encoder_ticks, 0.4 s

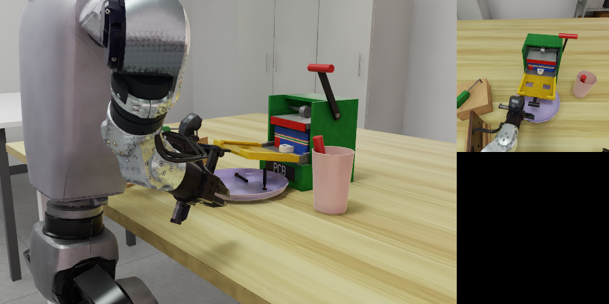R joints 39 -78 53 -44 -46 41 -31, 126 -175 75, 83 23 -50, -48 -14 -87, 8. L joints -2 27 -39 -9 -24 2 29, 310 76 72, 96 -17 -20, 17 98 1, 0. Camera -265 -676 291, 61 76 -22, 78 -62 0
2491,1161,2648,1549,1526,2512,1699,8,2021,2353,1603,1945,1777,2067,2382,0

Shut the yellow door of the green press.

2491,1161,2648,1549,1526,2512,1699,8,1908,2358,1662,1846,1720,2192,2408,0
